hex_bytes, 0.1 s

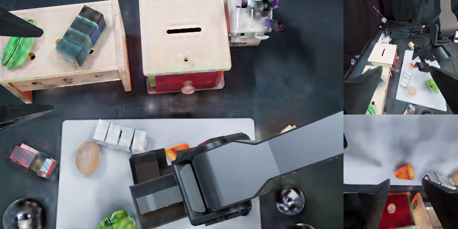R 23 643 105, -19 91 37, -97 -11 -22, 59. L -143 383 153, 78 61 16, 21 -1 -98, 86. Camera 700, 1 97 26, 100 -1 0

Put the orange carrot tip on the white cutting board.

7E281574B72D81A83951980080080080080080000A
